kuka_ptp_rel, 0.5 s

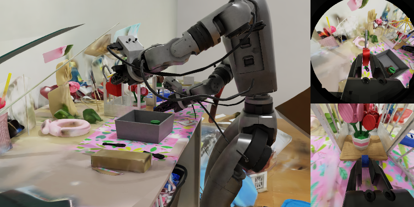R joints -20 -4 58 24 30 -14 -57, 270 -31 22, 90 -8 -43, -9 -100 1, 14. L joints 10 93 -12 20 -82 -16 -45, 284 314 186, 77 -49 -42, -54 -84 0, 16. Camera -66 1226 368, 26 -94 -24, -96 -26 0

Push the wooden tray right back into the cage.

R: PTP_REL {A1 -3.63, A2 1.51, A3 -2.13, A4 5.17, A5 1.00, A6 -0.54, A7 2.45}
R: GRIP(6.8)
L: GRIP(0.0)
